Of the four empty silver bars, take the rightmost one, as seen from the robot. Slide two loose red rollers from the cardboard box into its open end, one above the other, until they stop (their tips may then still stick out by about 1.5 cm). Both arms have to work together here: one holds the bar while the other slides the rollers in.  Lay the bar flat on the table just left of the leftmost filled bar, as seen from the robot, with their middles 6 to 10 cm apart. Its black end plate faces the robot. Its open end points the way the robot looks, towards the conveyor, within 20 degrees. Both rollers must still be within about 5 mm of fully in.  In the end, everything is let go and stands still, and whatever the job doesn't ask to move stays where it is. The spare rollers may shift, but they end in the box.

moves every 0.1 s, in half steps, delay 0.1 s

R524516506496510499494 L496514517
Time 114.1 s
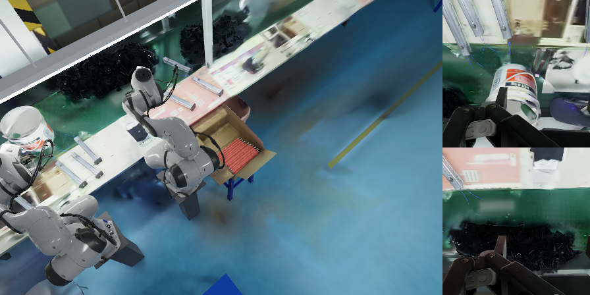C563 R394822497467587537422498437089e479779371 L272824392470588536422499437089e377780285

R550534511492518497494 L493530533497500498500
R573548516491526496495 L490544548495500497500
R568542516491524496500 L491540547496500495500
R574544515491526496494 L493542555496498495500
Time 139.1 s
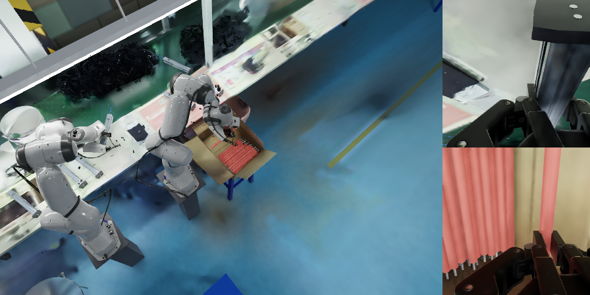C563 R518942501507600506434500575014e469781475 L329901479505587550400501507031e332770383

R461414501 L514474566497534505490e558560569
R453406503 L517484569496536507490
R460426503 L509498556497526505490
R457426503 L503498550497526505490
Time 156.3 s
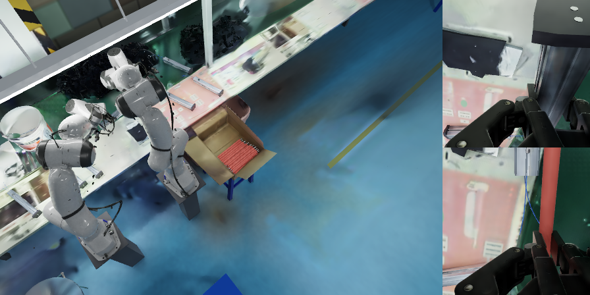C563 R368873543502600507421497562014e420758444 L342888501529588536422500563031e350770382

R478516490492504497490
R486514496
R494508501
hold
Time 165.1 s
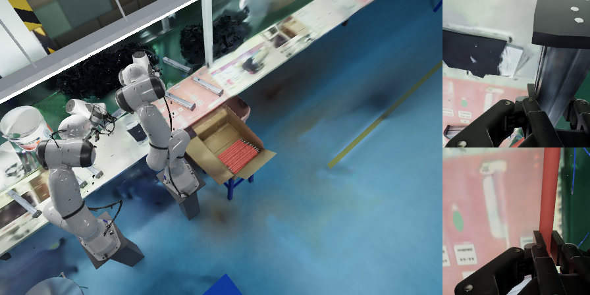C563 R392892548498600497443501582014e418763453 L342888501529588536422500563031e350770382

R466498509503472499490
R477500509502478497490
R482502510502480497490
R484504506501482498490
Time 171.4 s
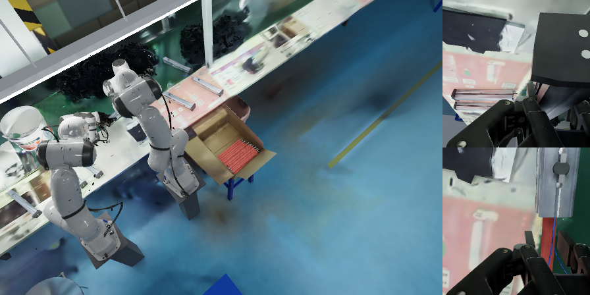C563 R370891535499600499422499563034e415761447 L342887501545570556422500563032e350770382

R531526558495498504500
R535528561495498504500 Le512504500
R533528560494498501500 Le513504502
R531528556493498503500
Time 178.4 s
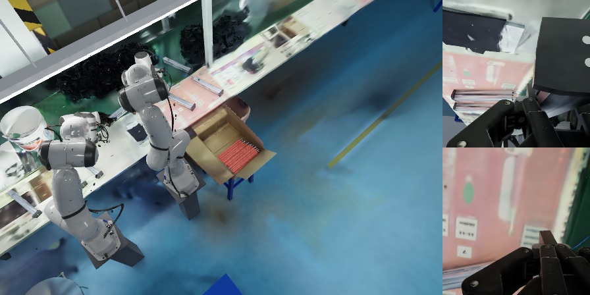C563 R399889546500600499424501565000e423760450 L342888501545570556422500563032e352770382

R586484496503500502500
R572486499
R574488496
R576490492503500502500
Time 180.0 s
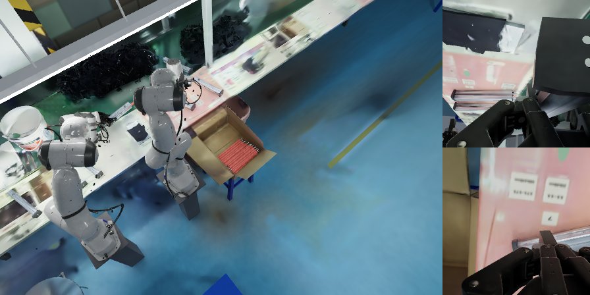C563 R443890532500600497427502569000e442754439 L342887501545570556422500563032e352770382

R576512468506498502500
R566508476506498502500
R567508474508500503500
R570508474508500503500
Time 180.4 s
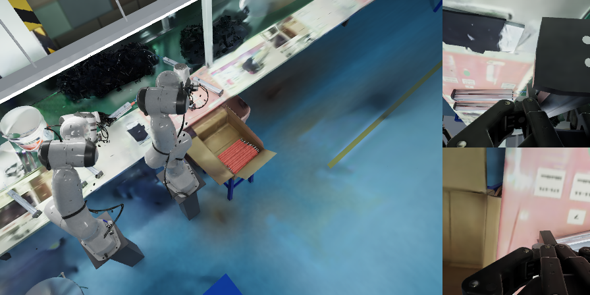C563 R453893526500600496428503569000e446754436 L342887501545570556422500563032e352770382

R578512468508500503500
R567508477509500501500
R569508475509500501500
R571508475507500500500
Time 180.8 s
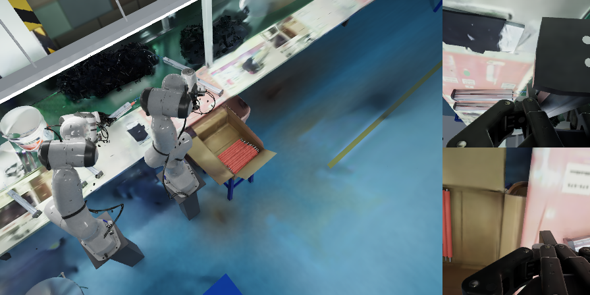C563 R462895519499600496428502570000e449753434 L342887501545570556422500563032e352770382

R580512469507500500500
R572508478507500500500
R575510477507500500500
R576512475507500500500
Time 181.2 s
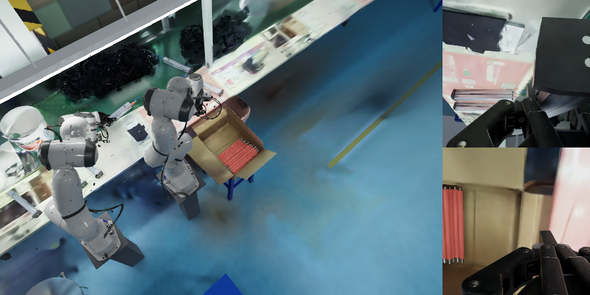C563 R471898512498600495429502570000e452753432 L342887501545570556422500563032e352770382

R586516470507500500500
R574512479508500498500
R578520479507500497500
R579528477507500497500
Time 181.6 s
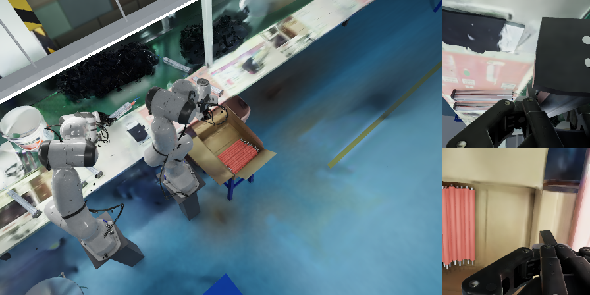C563 R480901506496600496429500570000e454754431 L342887501545570556422500563032e352770382

R588536474505502496500
R597548472503502495500
R601556473502502494500
R603562474499502490500
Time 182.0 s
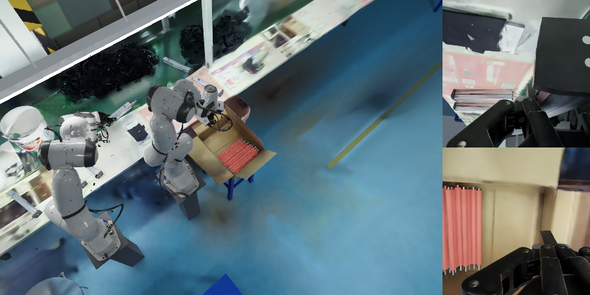C563 R487906500492600498430496571000e452754435 L342887501545570556422500563032e352770382

R602572476498500489500
R600578482496500488500
R596584484495500490500
R590590487494500491500
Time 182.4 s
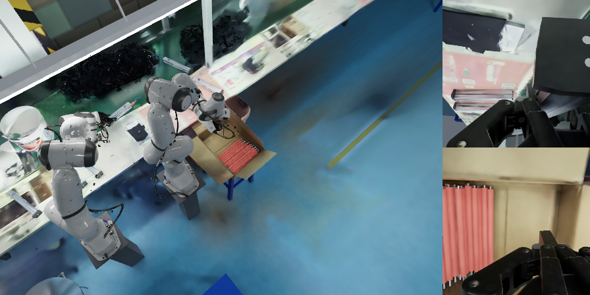C563 R496915494491600498431495573000e449758450 L342887501545570556422500563032e352770382

R585596491495500492500
R578602494495500492500
R566584498497500493500
R562588500496500495500
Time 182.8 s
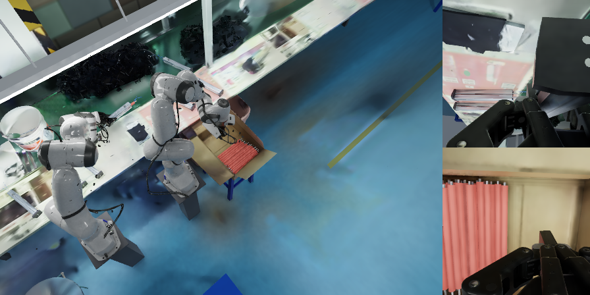C563 R503926491492600496432497573000e452766464 L342887501545570556422500563032e352770382

R561592502
R562598500499502494500
R558588499
R554584497
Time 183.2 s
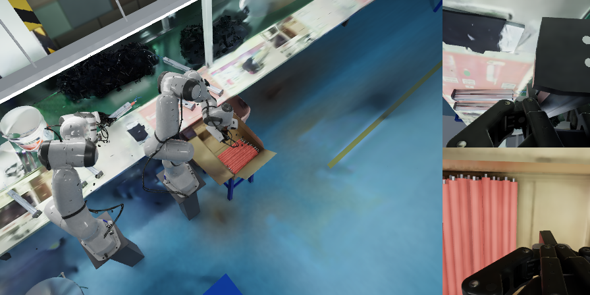C563 R508937489491599495433498574000e458774473 L342887501545570556422500563032e352770382

R549576501501502496500
R544570502
R541562503501500496500
R538554503
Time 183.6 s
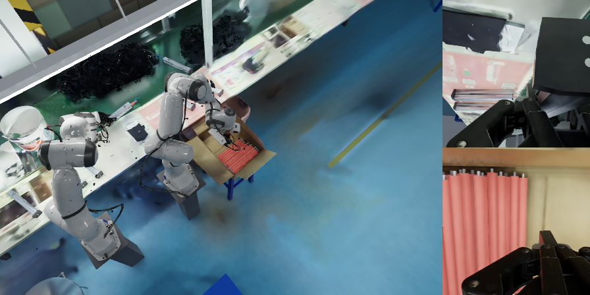C563 R512945487490599494433498574000e463782478 L342887501545570556422500563032e352770382

R534548506
R532544506501502496500
R530540505
R528540504
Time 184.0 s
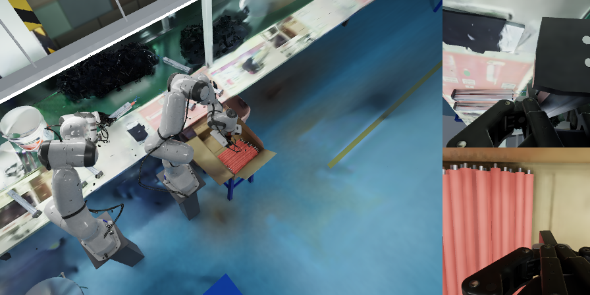C563 R514949487490599493433499574000e466786480 L342887501545570556422500563032e352770382

R527540503
R526536505
R524530504
R523524505
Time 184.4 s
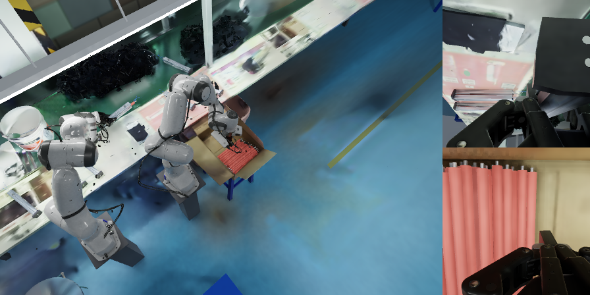C563 R515952486490599492434499575000e468788482 L342887501545570556422500563032e352770382

R520520506
R520520506
R520520506
R517518504
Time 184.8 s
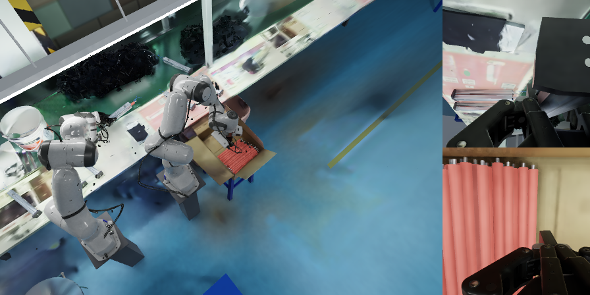C563 R516953487491599493434499575000e468789482 L342887501545570556422500563032e352770382

R512514500
R507508500
hold
hold
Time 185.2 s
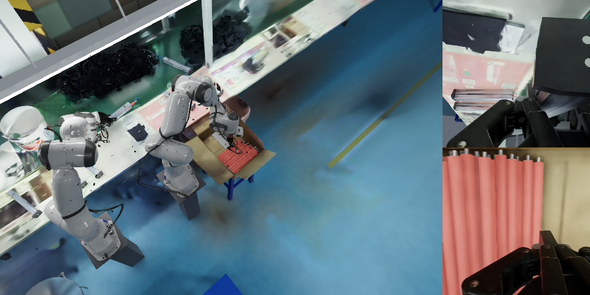C563 R518955487492599493434500575000e470791483 L342887501545570556422500563032e352770382

R498496503
R497496501
R497496501
R497496501
R497496501
R497496501
R497496501
R497496501
R497496501
R497496501
R497496501
R498496499
R497496498
R497496498
R497498498
R497498498
R497498498
hold
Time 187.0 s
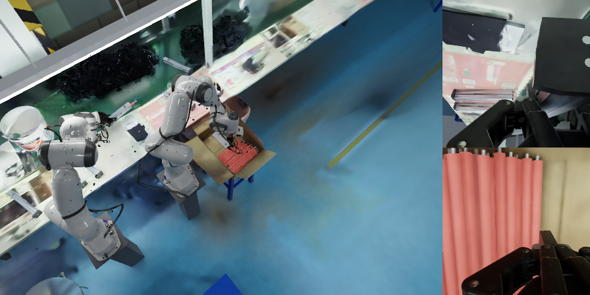C563 R518955487492599494434499575000e470791483 L342887501545570556422500563032e352770382

hold
hold
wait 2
R511506505502510497500e508508503
R532522514507530490500e521524504
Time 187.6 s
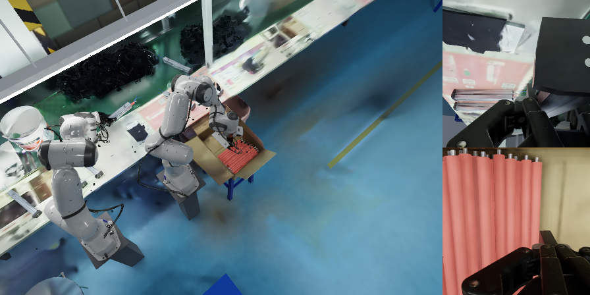C563 R517955487492599494434499575000e470791483 L342887501545570556422500563032e352770382

R551536521511550483500e535540508
R552544522511552483500e542548508
R542544516507536490500e539546509
R530538510503520495500
